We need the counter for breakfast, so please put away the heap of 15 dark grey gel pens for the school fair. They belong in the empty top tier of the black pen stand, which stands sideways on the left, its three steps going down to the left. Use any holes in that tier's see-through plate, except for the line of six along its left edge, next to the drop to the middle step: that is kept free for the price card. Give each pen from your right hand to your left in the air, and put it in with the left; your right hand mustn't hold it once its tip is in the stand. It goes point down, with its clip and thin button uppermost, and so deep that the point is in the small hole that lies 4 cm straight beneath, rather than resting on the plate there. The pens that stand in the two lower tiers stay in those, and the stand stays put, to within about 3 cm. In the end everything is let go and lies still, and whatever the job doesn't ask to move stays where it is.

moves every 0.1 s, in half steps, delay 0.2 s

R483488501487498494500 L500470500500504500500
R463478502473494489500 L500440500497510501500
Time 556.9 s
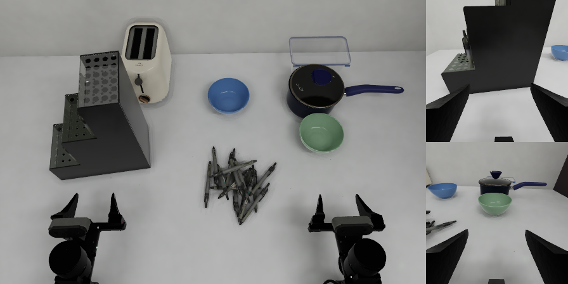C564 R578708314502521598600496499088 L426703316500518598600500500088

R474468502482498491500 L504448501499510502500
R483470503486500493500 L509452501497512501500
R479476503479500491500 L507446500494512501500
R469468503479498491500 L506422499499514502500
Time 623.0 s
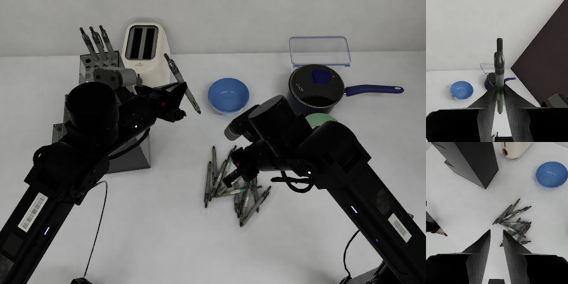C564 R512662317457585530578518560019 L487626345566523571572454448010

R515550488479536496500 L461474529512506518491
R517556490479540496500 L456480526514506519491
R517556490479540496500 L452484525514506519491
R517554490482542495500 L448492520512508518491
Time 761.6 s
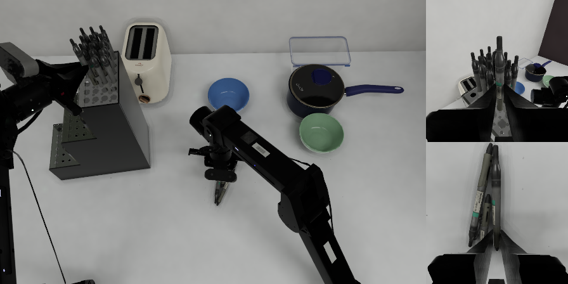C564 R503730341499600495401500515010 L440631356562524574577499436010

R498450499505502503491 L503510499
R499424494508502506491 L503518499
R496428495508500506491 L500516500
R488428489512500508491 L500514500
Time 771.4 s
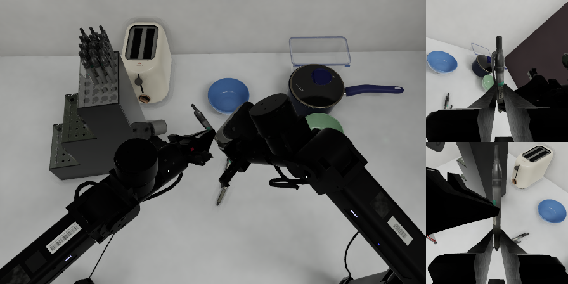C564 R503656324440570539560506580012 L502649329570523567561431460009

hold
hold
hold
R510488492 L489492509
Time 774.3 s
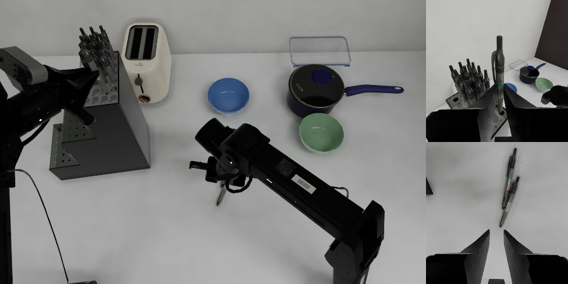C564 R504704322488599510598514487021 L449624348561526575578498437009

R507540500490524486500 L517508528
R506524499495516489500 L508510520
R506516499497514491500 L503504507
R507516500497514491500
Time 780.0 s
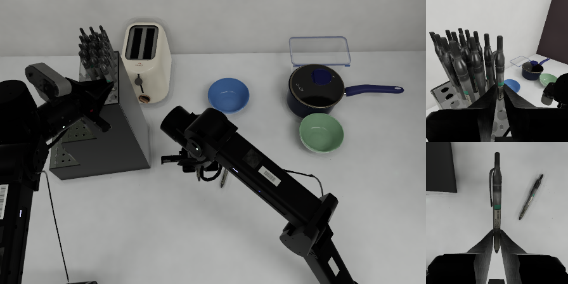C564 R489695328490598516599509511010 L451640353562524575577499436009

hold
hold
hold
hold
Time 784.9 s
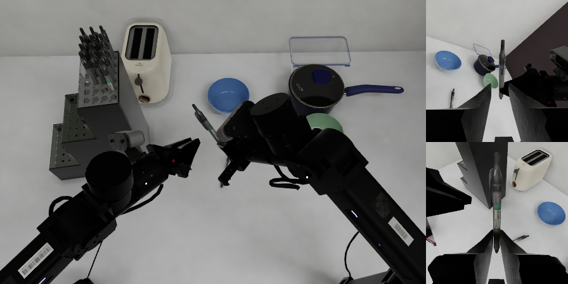C564 R503655325439568540560506580010 L493646323570523568560431461025

L546510528
L547510531
L531504526
L516496516
L511494509
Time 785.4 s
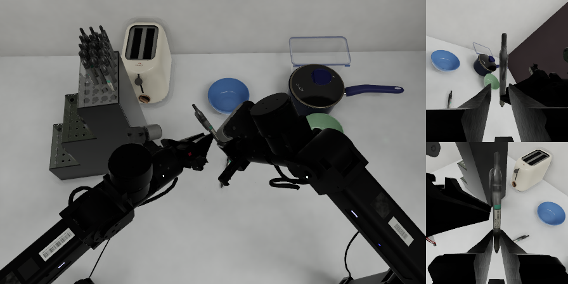C564 R503655325439568540560506580010 L500649328570524568561432461025

L507496504502500501475
L504496501502500501475
L502496501502500501488
L499500502502500501491
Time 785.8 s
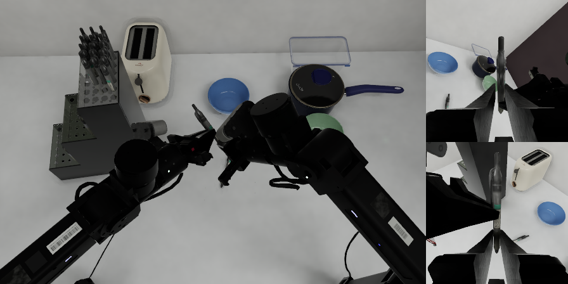C564 R503655325439568540560506580010 L502649329570523568561431460009

L499498502502500501492
L499498502502500501492
R501500498500500500514
R500500500500500500513
R500500500500500500509
hold
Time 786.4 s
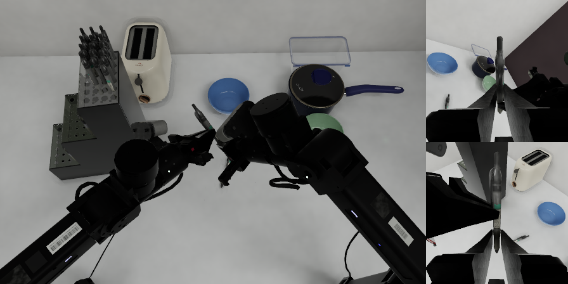C564 R503655325439568541560506580021 L502649330570523568561432460009

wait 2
R510488492 L490494508
R522476486 L479486517
R525494488489506498500 L470462516506502509492
R521520495482512495500 L470444509512504515492
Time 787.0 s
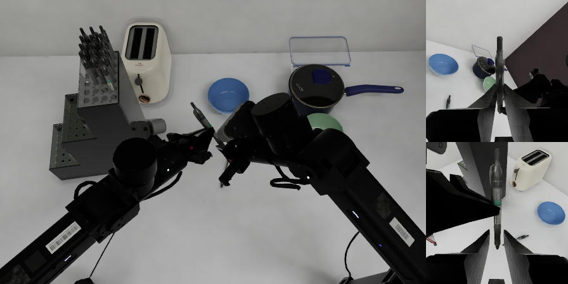C564 R504653324439568540560506580021 L499647331569522569562432460009

R516538498476516493500 L473442501515506517492
R512542503476518493500 L468446505515506520492
R507546507477520494500 L461450508514506522492
R506550509477520494500 L458452508514506522492
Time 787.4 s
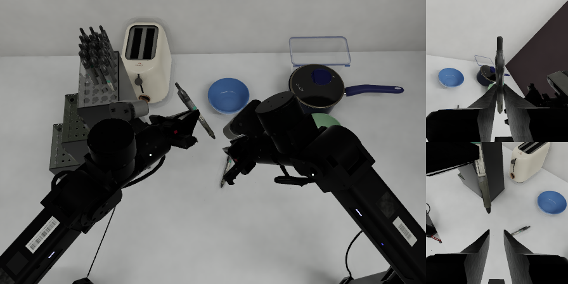C564 R507658323444574537566514574021 L493634334568521570567442453009

R505552511477522492500 L454456508514506522492
R504552512477524492500 L452458511516506523492
R505548511479522491500 L456466509513506521492
R504552512478526490500 L452474507512506518492
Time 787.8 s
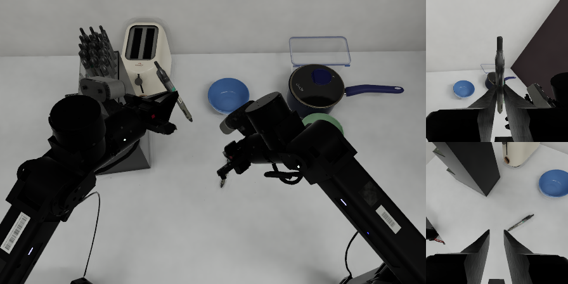C564 R507666325450580532574521564021 L484625337566522572572455448009

R504562515473530489500 L448482506512506518492
R503570517471534486500 L445488504514506519492
R503568517473534487500 L440492503513506521492
R504568515474536485500 L438502502513506521492
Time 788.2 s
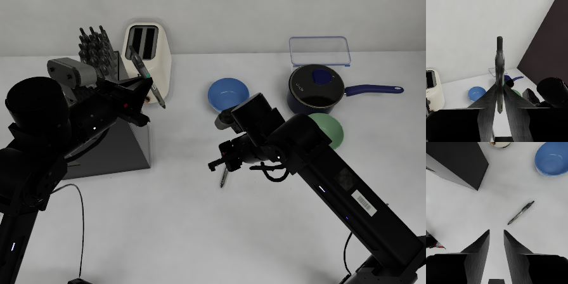C564 R506678328461589525586525544021 L471618339564522574577471443009

R504566515477536484500 L440508500514508519492
R504566515478538483500 L441516502512508518492
R504566515478538483500 L441518502512508518492
R505568511479538481500 L441520506512508518492
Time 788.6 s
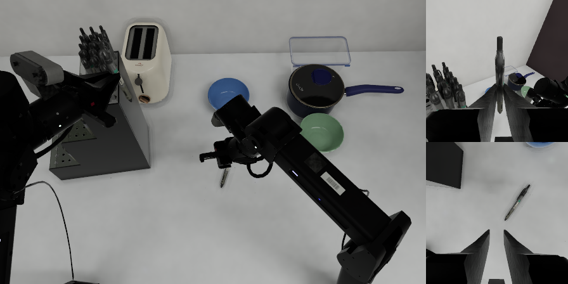C564 R506692330474595517595522521021 L458618341561523575579486440009

R506568509480538479500 L443520510514508519492
R508542506488524485500 L469516506508508510492
R507536504490522486500 L484518516502506504492
R507536504492522487500 L489514524
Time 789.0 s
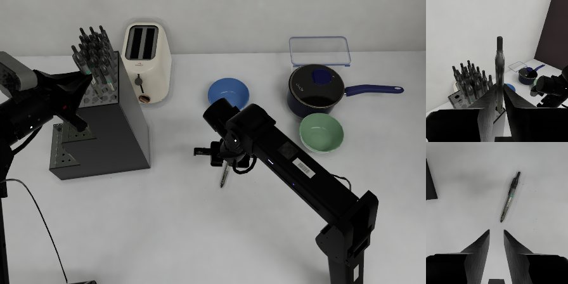C564 R506704332486599508599514498021 L447621343560524576579499438009

R508544503490522483500 L486516529
R509528501493514488500 L493510517
R508522498495512489500 L504506512
R507520500495512489500 L509504511
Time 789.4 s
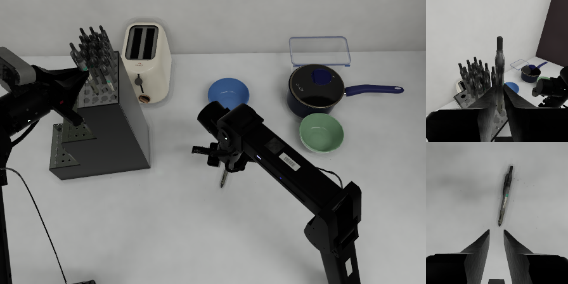C564 R506710333492600504599508486021 L444624348560525576578500438009

R509524501496512488500 L512506515
R508520498496510488500 L510508514
R508516498498510489500 L507508512
R508518498497510491500 L507506512
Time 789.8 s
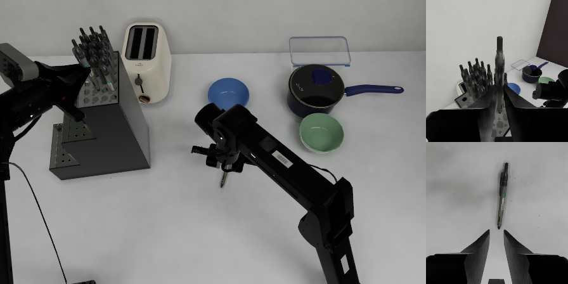C564 R506713334496600502598504479021 L445625350561525575577501437009

R510518499497508491500 L507508512
R510516499497506491500 L507508512
R510508499498504492500 L504504505
R510504499500502493500 L503504502
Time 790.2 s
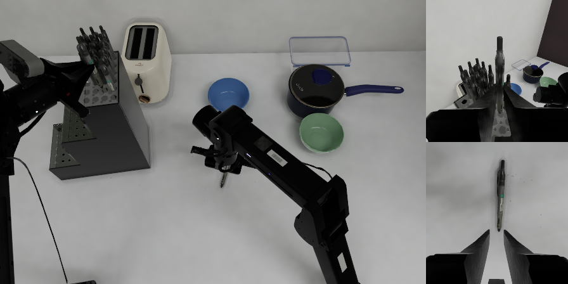C564 R505716334498600500597502474021 L446625352561524575577501437009

R510502499500502493500
R508502498500500493500
R508502498500500493500 L503502499
R509502497499500494500 L503502499
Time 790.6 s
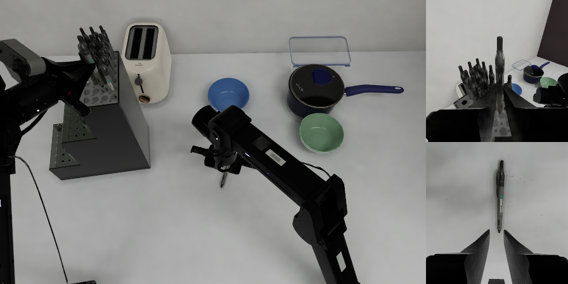C564 R505716334499600500596501473021 L446625353561525575577501437009

R507502497
R506502499
R504500501
hold
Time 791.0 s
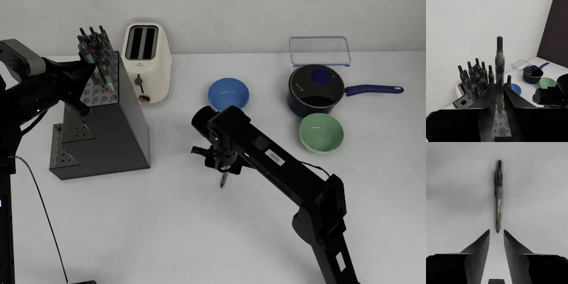C564 R506717333501600500596499473021 L446626353561525575577500437009

hold
hold
hold
R499528502 L498512499
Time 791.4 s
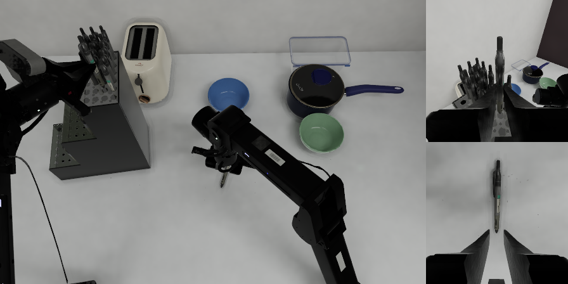C564 R507717333501600500596499473021 L446626353561525575577499437009

R501554503497502501500 L497522498502502497492
R499558504 L497522498
R495546504 L498512499
R492532502 L498504499
R493524500 L497504501
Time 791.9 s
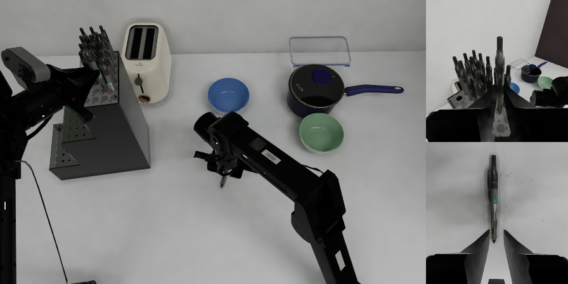C564 R508726333503600498596497472021 L447630352563523574576499435009

R494518498 L495504504
R494512498 L496504507
R496506499499500502479 L493504503
R496504499499500502479 L491502496
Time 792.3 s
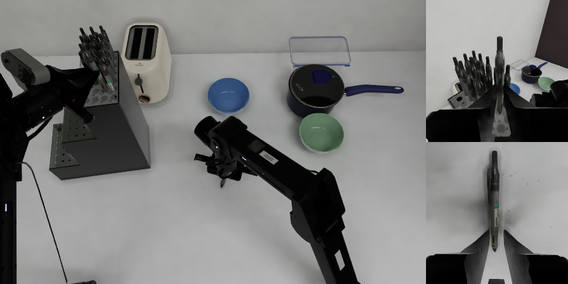C564 R507729334502600499596497472021 L447630352563522574576499435009

R498504496499500502490 L496504492
R497504498499500502491 L501506491
R498490496499500502491 L498502499
R498476496 L497502505
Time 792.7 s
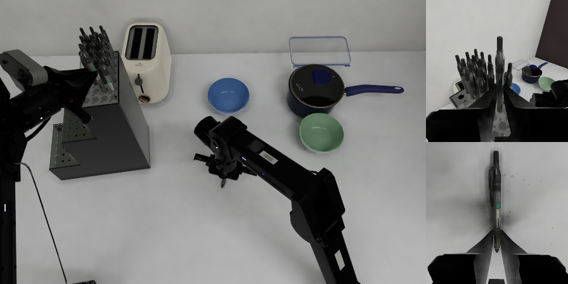C564 R507729334502600499596498472010 L446630352563522574577499436009

R497448498 L499504504
R498426499 L502504501
R501444496
R500450493 L499506502
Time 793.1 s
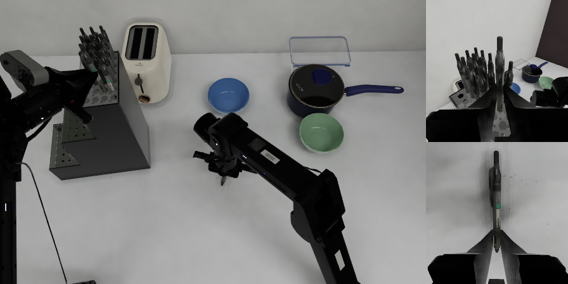C564 R507722334501600499596499472010 L446631352563523574576498436009

R499448494 L499512502
R498448496 L499512502
R500458493 L499508502
R500470493 L497506501
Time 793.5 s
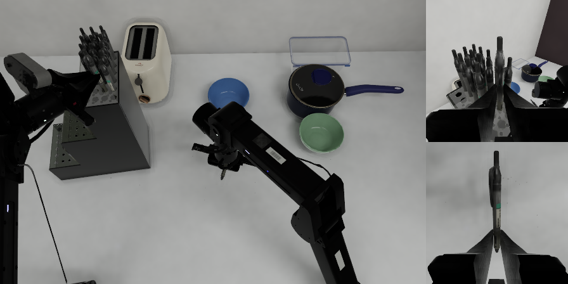C564 R507713335501600500596499471010 L446633352563523574576498436009

R499482494 L497512501
R499492494 L499516502
R498498496 L499514502
R498498496 L499512502
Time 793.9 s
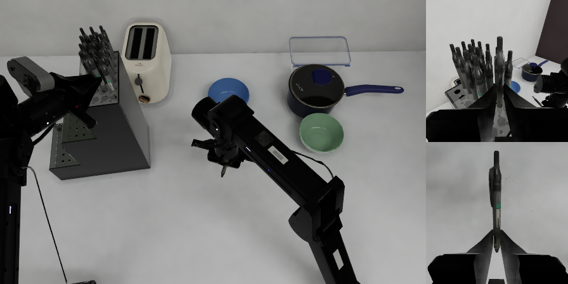C564 R507709334501600499596498472010 L446636352563523574576498436009

R498498496 L499510502
R497496498 L499512502
R498496499 L497512501
L498506499
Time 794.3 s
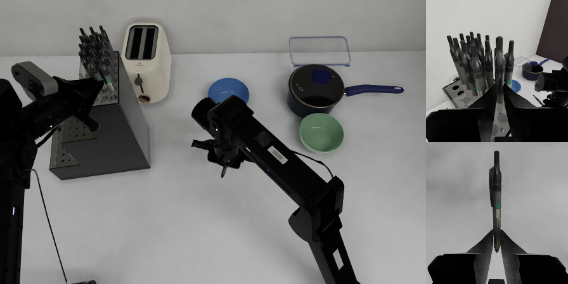C564 R507709334501600498596498472010 L446639352563523574577498436009

hold
hold
hold
R500478500506488506491 L500498500500498500514
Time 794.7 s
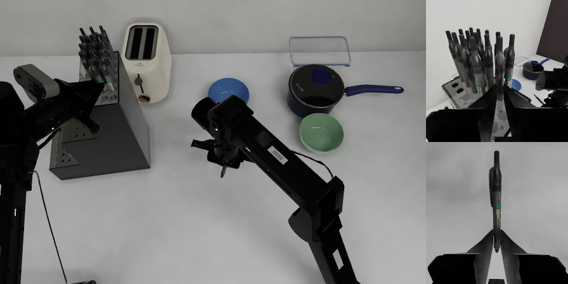C564 R507709334501600498596498472010 L446639352563523575577499436009

R499458497510476514491 L500498500500498500509
R498446496515468517491 L499500502500498500506
R497448498517464518491
R498452496518464517491 L491496492
R498452496518464517491 L482492481
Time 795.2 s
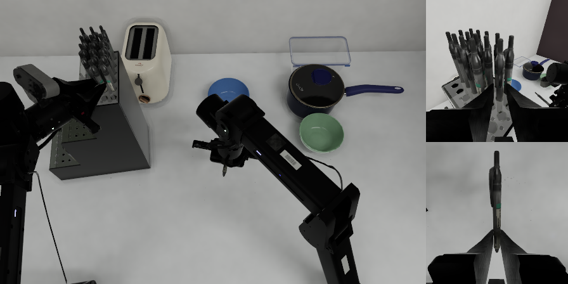C564 R507700332492600505599509488010 L446639352562523575577499436018

R499452494520464516491 L480480462499502502508
R497452493520466516491 L480468451499502502508
R496450492522466514491 L504468440498504499505
R496450492523466516491 L525476437496502495500
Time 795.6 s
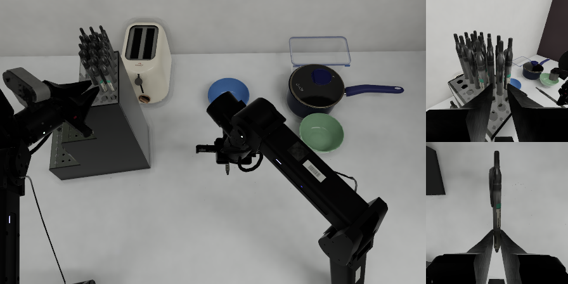C564 R507690330480597513598519510010 L442635347561523576578499437024

R497450491524466514491 L543488442489502488500
R494448491526466515491 L548500450482498481500
R494448491527466513491 L552508455478496478500
R492448490527466513491 L554508459478496478500
